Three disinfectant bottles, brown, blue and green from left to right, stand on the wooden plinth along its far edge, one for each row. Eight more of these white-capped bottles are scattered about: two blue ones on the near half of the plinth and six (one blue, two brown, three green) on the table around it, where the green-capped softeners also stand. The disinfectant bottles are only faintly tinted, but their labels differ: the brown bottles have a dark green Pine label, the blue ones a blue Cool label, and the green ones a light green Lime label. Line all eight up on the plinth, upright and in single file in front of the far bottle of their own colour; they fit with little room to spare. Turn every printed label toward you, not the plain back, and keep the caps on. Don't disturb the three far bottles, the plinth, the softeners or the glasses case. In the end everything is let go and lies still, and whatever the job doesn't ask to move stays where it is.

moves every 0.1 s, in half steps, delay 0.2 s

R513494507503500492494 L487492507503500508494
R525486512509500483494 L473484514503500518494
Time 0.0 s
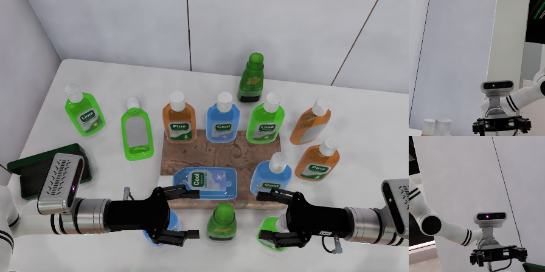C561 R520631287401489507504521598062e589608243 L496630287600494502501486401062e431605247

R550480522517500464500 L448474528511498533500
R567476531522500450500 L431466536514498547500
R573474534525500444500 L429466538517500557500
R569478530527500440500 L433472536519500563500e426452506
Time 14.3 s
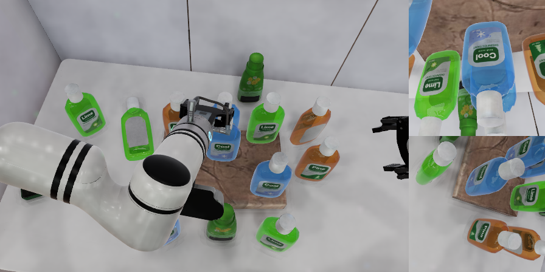C561 R570617311485590541473457586057e619572256 L494625341514566574402501519055e433555285

L365500537474474502500
L369504537476476500500e443474465
L369512537476476498500e451492468
L368518535476476498500
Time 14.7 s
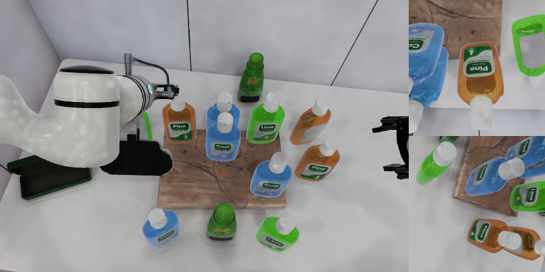C561 R570617311485590541473457586057e619572256 L467625349502579561400499504056e420543280

L372522533480478498500
L376524532482480496500
L392526527486484495500
L412526525490486495500
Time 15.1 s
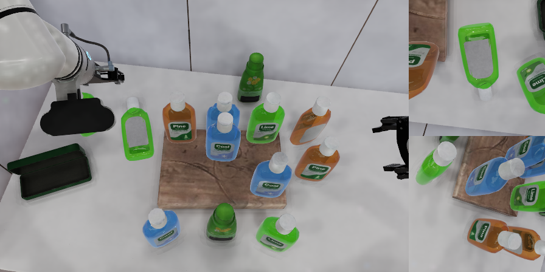C561 R570617311485590541473457586057e619572256 L439630355494588546401498490056e414543276

L443524517494492497500
L465518511
L487508507
L496500504
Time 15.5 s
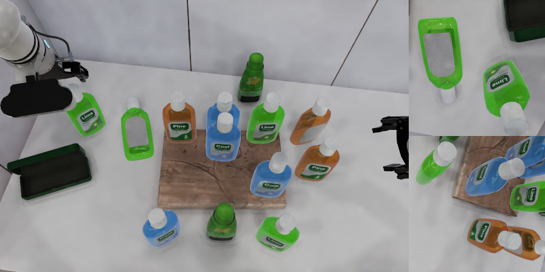C561 R570617311485590541473457586057e619572256 L426635359493591541401500484056e414547276

L502498504
hold
L502498504
L502498504
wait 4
L500516502500500500490
L502532504500500500490
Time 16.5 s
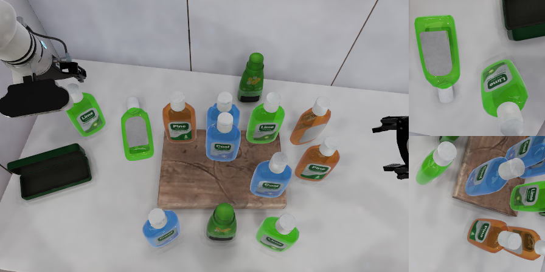C561 R570617311485590541473457586057e619572256 L425635359493591542401500484056e414548276

L500548498500500500494
L498554498
L496544496
L500532496
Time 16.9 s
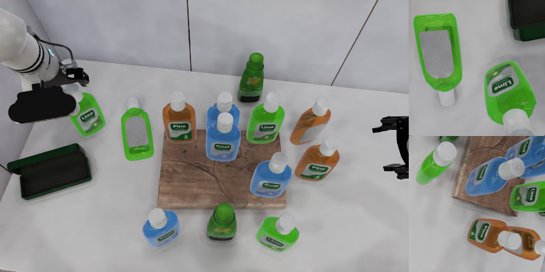C561 R570617311485590541473457586057e619572256 L426643360494590542401501484046e415552277

L498516498498500502460
L498506498498500502460
L498500498500500500468
L498500498500500500470
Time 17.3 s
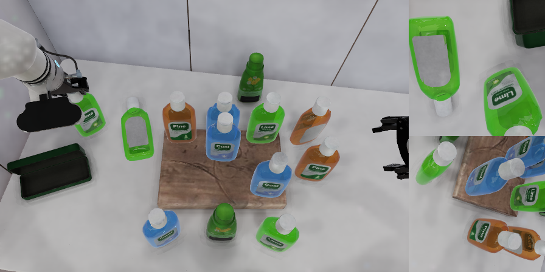C561 R570617311485590541473457586057e619572256 L426647360493591542401500484030e416555277

L498500498500500500470
L500500500500500500470
L500500500
L498502498
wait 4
L502480498
L504458498
L529426490502504500490
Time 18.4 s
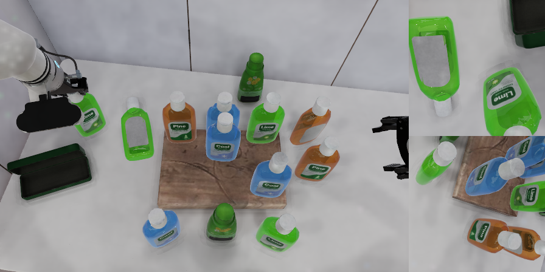C561 R570617311485590541473457586057e619572256 L425647359493591541401500484030e415553277

L554406477502508500490
L575402466502512502490
L583406457502512502490
L594414452502516500490
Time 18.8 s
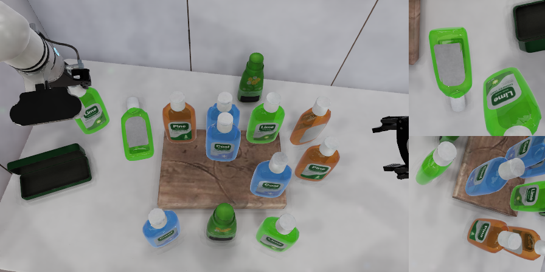C561 R570617311485590541473457586057e619572256 L435631353495591541401500487030e413543275

L594418452502516500490
L600424452502516500490e521468508
L604426451502516500490e529474514
L608434451502518502490
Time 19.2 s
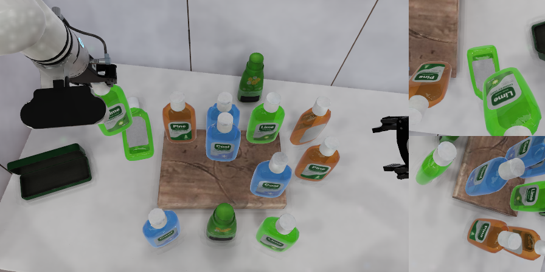C561 R570617311485590541473457586057e619572256 L455614342499591542400501497030e416533275

L612438451500518500490
L618444452500520500490
L621448456502520500490
L623460462502522500490
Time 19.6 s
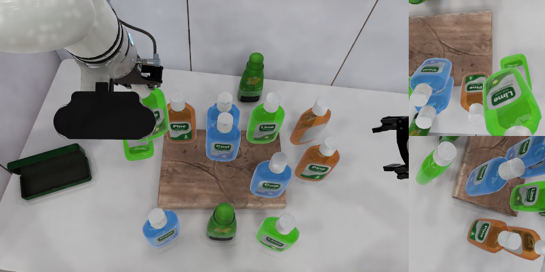C561 R570617311485590541473457586057e619572256 L478602331504591541400500509030e426528279

L622470470502522500490e585500529
L619488480500520500490e587512527
L615502488500520500490
L608530501502522500490
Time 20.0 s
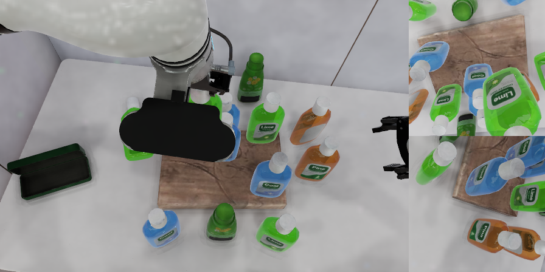C561 R570617311485590541473457586057e619572256 L500597325510591541402500522030e440526284

L605552511502524498490
L584572517500520500490
L566580521500518500490
L548590522500516500490
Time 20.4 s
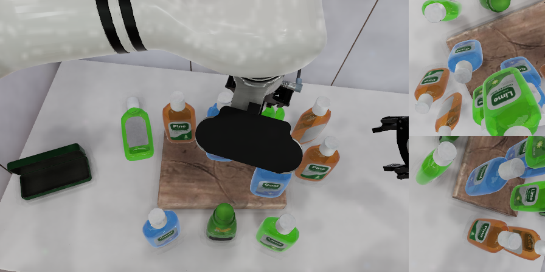C561 R570617311485590541473457586057e619572256 L523606327517591539408501538030e456534287

L540594525500512498490
L530590524500510498490e522572502
L524584522500510498490e520568498
L515564515
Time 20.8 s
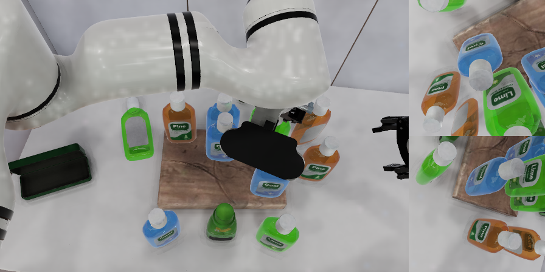C561 R570617311485590541473457586057e619572256 L531625332521591537412501548030e463545289

L509542511
L507518507
L502504504
L502498502
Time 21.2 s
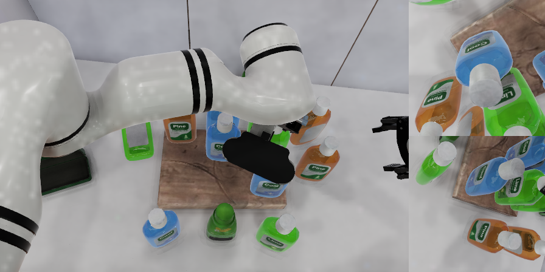C561 R570617311485590541473457586057e619572256 L533636334522591536413501550030e465553289

L502496502
L502496502
L502496502
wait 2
L503506512
L504516522
L501520514
L502520502
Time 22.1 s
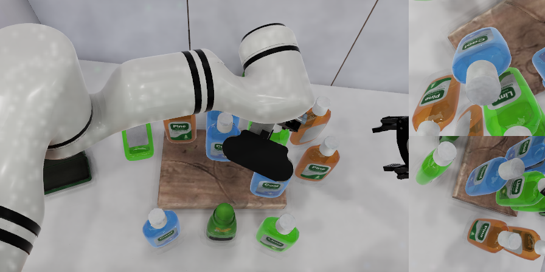C561 R570617311485590541473457586057e619572256 L533637337522590537413501550030e465554288

L500512498500500500517
L498506500500500500517
L498502500498500500514
L496504498
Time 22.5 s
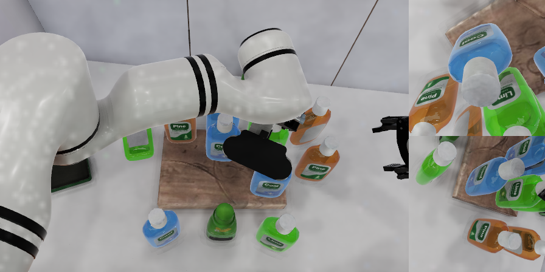C561 R570617311485590541473457586057e619572256 L534638337523590537414501550044e466556288

L498504496
L498504496
L498504496
hold
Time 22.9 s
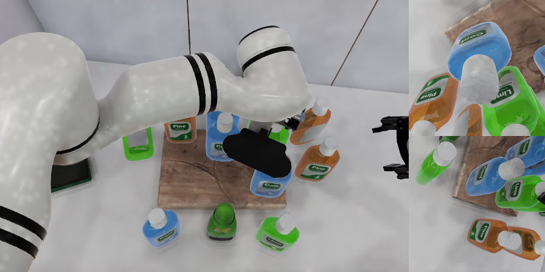C561 R570617311485590541473457586057e619572256 L534639337523590536413502550046e466556288

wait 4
R491506515500488494500 L500480500
R482514528497476488500 L500460500
R473518540496452474500 L490438499
R472522546495430462500 L477430494
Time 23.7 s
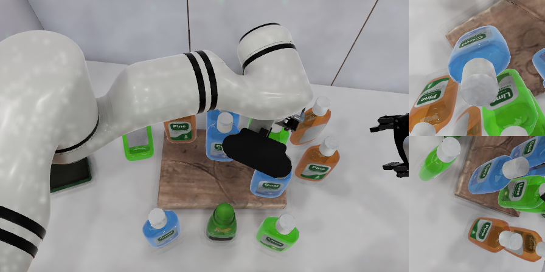C561 R569619313486591538463459584057e617570260 L533635337522591536413502550046e464553288

R473516542503420458500 L441430487502500500510
R477512532510418457500 L414432477502500500510
R480518526519420460500 L388446475500498500506
R482524528523420464500 L385452471
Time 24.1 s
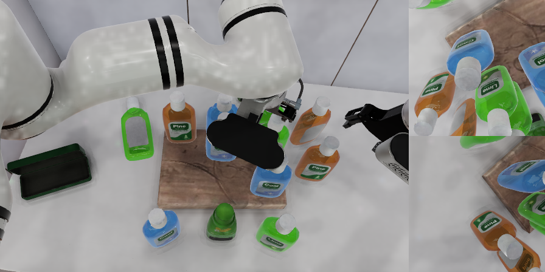C561 R565623321496594533414480546057e611566268 L523622333523591536414502550055e453546289

R486538523524432472500 L377462470
R488546523522446480500 L379466470e384490461
R491544515513468489500 L377472468e387496449
R491538511506486498500 L377476468
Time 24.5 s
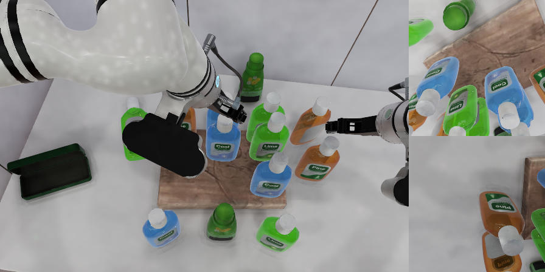C561 R562631327495588547400498493057e611568267 L499613326523590536414502551055e429540283

R495522506502494500500 L377480468
R498508500 L381484470
L397494472
L414500477
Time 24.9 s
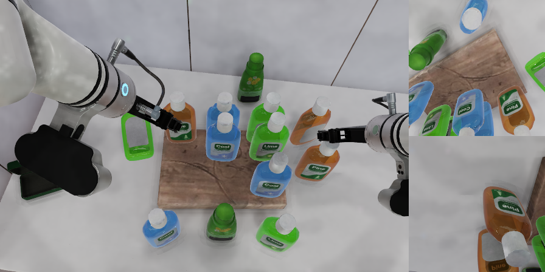C561 R561635328494587549401500487057e613571264 L474608319523590536414502551055e409537269

L442502483
L461506489e477508466
L484504495e489512485
L494502497
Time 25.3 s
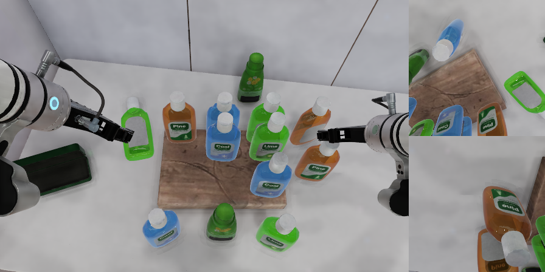C561 R561635328493587549401500487057e613571264 L461609315523590536413502550055e399535257

hold
hold
hold
hold
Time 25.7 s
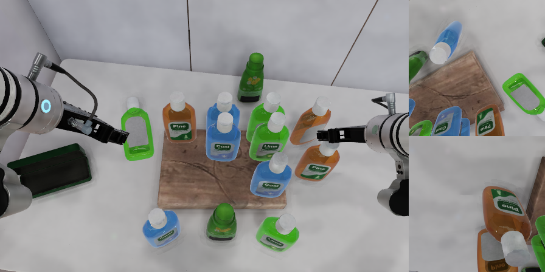C561 R561635328493587549401500487057e612572264 L460609315523590536413502550055e398536255

R500516500500500500490
R498532498502500500490
R498546496500500500494
R498552498
R500542500
R500530498
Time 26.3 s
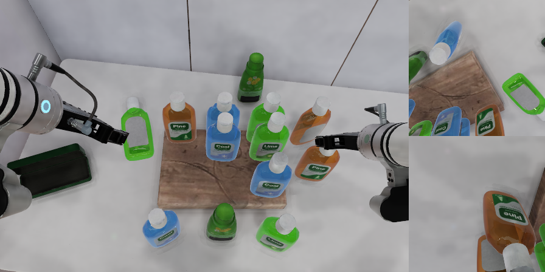C561 R561644328494586550401501487047e612576263 L460609315523590536413502550055e398536255

R498514500500500502460
R500504500500500500460
R500500502500500500468
R500500502500500500472
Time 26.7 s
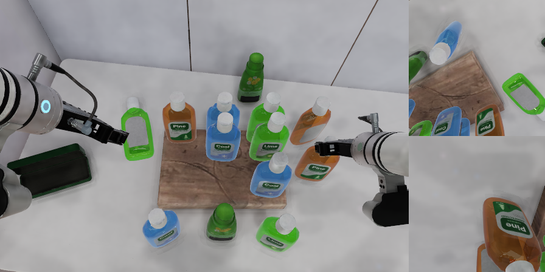C561 R560647328493587550401500487030e612578261 L460609315523590536413502550055e398536255

R502500500500500500472
R500500500500500500472
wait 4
R500480500
R500460500
R492418505
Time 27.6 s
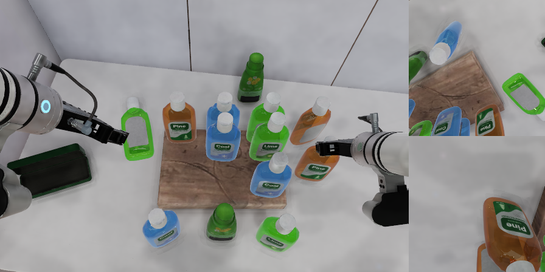C561 R561647327494587549401500487030e612576263 L460609315523590536413502550055e398536255

R484392501
R472376502504498500490
R468376499502496500490
R458378499
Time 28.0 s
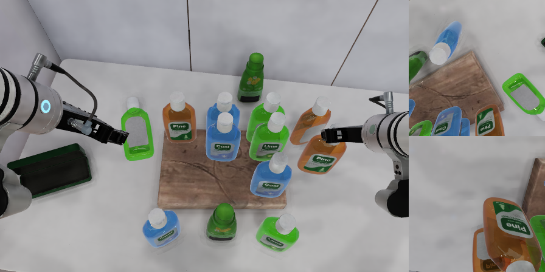C561 R557627326493587549401500487030e610567268 L460609315523590536413502550055e398536255

R454384498502496500490
R437392495502492500490
R429400494502494500490
R413420493502492500490
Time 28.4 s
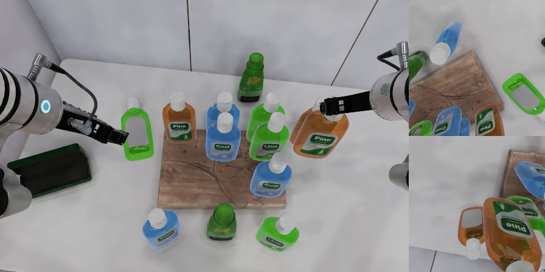C561 R548604325492587548401500484030e601552277 L460609315523590536413502550055e398536255

R403438492502492500490
R389470487500490500490
R376494486500490500490
R375524488500492500490
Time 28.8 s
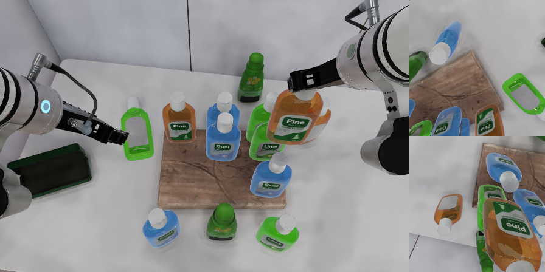C561 R529592324490587548402500479030e584543283 L460609315523590536413502550055e398536255

R377540492502492502490
R390562499502492500490
R396574507500492500490
R413584515500494500490
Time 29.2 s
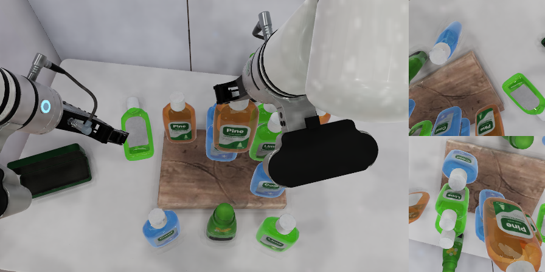C561 R505601323488587547403500475030e565545285 L460609315523590536413502550055e398536255

R426584522500494502490
R440586529
R449586532502496502490
R460580529
